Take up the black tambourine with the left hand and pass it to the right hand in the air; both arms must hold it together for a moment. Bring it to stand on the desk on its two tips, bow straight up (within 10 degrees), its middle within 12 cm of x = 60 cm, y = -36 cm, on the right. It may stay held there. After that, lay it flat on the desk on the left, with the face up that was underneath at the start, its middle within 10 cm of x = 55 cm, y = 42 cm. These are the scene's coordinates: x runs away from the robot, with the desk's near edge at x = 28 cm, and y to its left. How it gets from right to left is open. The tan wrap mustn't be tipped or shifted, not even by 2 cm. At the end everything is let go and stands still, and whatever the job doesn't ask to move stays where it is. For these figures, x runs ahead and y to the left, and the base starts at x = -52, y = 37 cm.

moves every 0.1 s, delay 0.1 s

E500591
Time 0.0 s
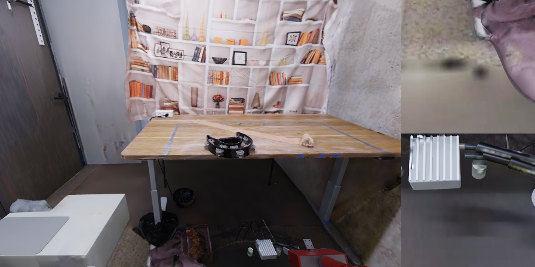C521 R600682380500568573600498502094e605641257 L401696365500567574600501499094e395644240 E500524

R501502498 L498498501 E500591
R501502498 L498498501 E500546
L498499500 E500509
L498499500
R501501499 L500498503e500500503
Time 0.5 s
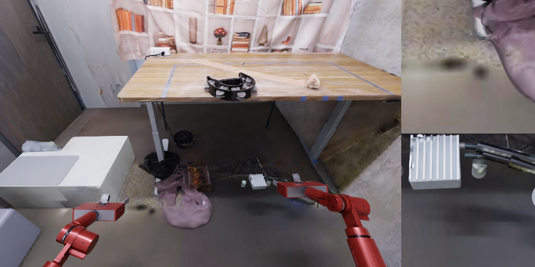C539 R600678377500568573600498502094e605637254 L401691362500567574600501499094e396640238 E500539

L506495509499500498500e502500511
L514490518498501496500e504499523
L524483526497502494500e506498535
L533475531495503493500e508495544
L543466535494506492500e510490553
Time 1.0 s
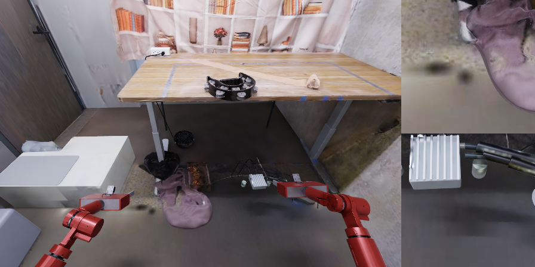C539 R600678377500568573600498502094e605637254 L410685372508571570600493497094e398637252 E500539

L551457534494509492500e511484558
L559446531494513492500e512477561
L564434525494517493500e513469564
L567426515494520495500e513461564
L567418503495523497500e514454561
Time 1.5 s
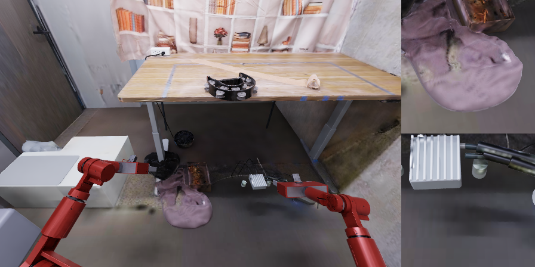C539 R600678377500568573600498502094e605637254 L443655386535576555593478472094e404623283 E500539

L561414490496526500500e514447557
L552413479497528504500e514441551
L542414470498528507500e514437544
L531420461499528509500e514436536
L520425458501527511500e513437528
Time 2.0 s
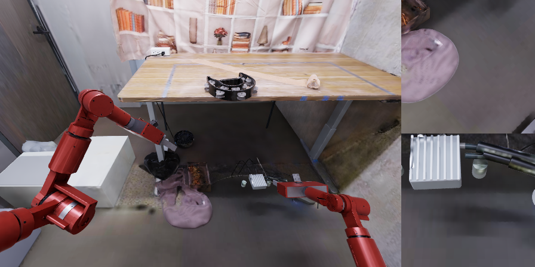C539 R600678377500568573600498502094e605637254 L469610373549583526569482430094e411594308 E500539

L509433458502525513500e511440520
L502443460503522513500e510445514
L497453464503519512500e509453508
L493465471502515511500e507462504
L494474480502510508500e505472502
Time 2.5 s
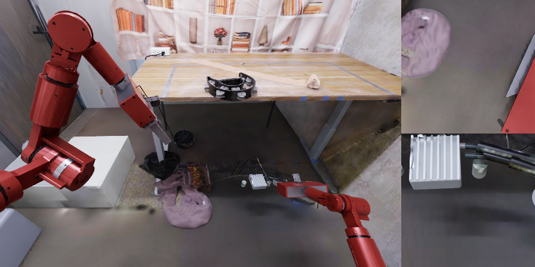C539 R600678377500568573600498502094e605637254 L470582352536593512539497408094e417568316 E500539

L496485489502506505500e503484501
L498495496e501495500
hold
hold
hold
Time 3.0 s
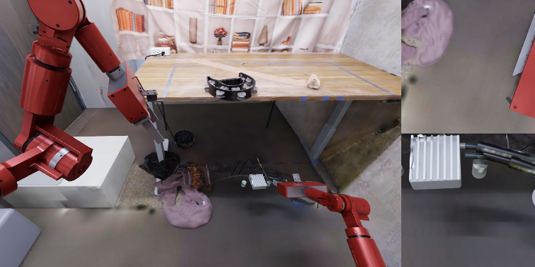C539 R600678377500568573600498502094e605637254 L469578349532594512534501406094e418561317 E500539

hold
R499499501e500500501
R496495503501501503500e500500502
R493490506502503507500e499500503
R489484509503504510500e499499506
R485478511503505512500e499499508
R481473512504506515500e499498509
R478468514504506518500e498498510
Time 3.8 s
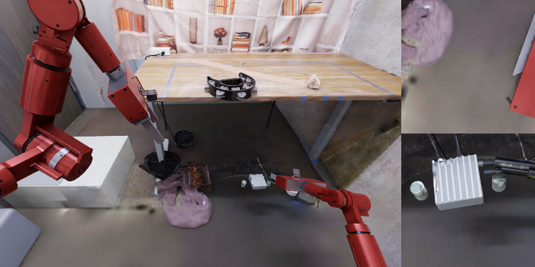C539 R594669381493564577598518493094e605637257 L469578349532594512534501406094e418561317 E500539

R475463515504506520500e498497513
R473459514504507522500e498497513
R471455513504507524500e497496514
R469452512503505525500e497496514
R467449510502504527500e497495516
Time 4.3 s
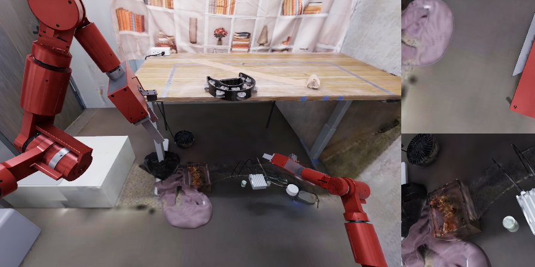C539 R579647389477552582579559484094e604635264 L469578349532594512534501406094e418561317 E500539

R467447507502504528500e497495515
R467445504501503528500e497494515
R466444501500501528500e497493517
R466443498499500527500e497493517
R466444494497499527500e497492517
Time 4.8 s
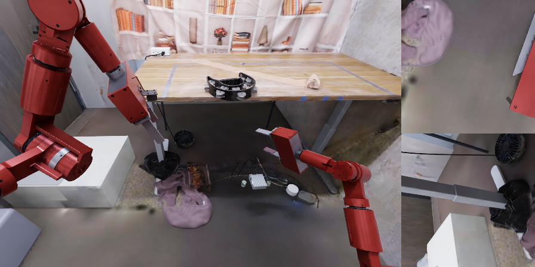C539 R561617390458535584536591481094e602631272 L469578349532594512534501406094e418561317 E500539

R466442490497497527500e497492516
R469445487497496526500e497492515
R470448484496495524500e497492514
R471451482495494522500e497491515
R474454480494493521500e497491514
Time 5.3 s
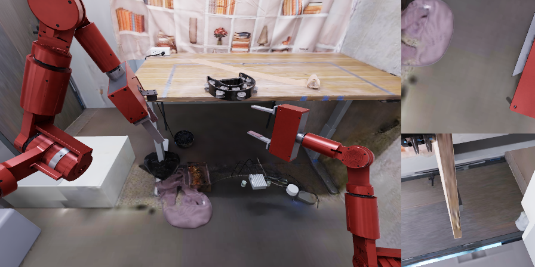C539 R544587383439516578491596473094e601627280 L469578349532594512534501406094e418561317 E500539

R476457479494493519500e497492513
R478461478494493517500e498492512
R481466478494493515500e498493510
R483469479494493513500e498493509
R485474481495494511500e498494508
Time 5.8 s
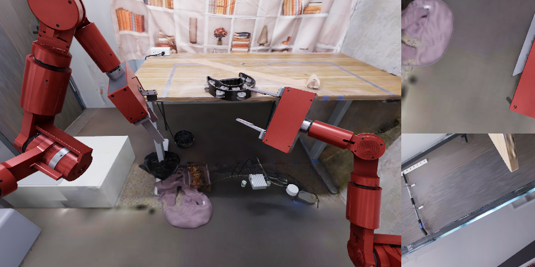C539 R532567371427504568466585459094e599623286 L469578349532594512534501406094e418561317 E500539

R488479483496495509500e499496506
R491485487497495506500e499496505
R493489490498496504500e499497504
R496494494498498503500e499499502
R499498498e500500501
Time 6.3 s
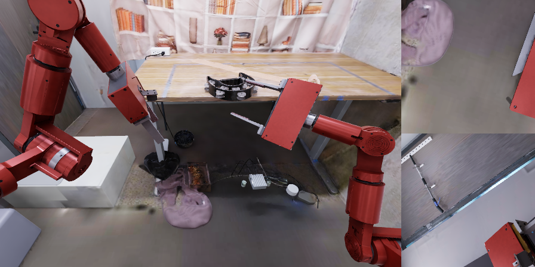C539 R528560365422499562461578451094e599621289 L469578349532594512534501406094e419561316 E500539

hold
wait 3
R500495500 L500494500
R500489500 L500488500
R500487500 L501486500
R500488500 L502487500
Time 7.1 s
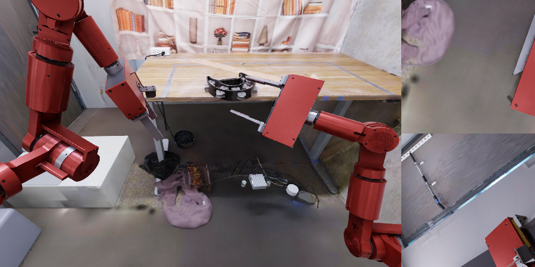C539 R527557364421499561461578451094e599619291 L469575349532594512533500406094e423560315 E500539

R500486500 L500485500
R500486500 L500485500
R500486500 L500485500
R500486500 L500484500
R500485500 L500484500
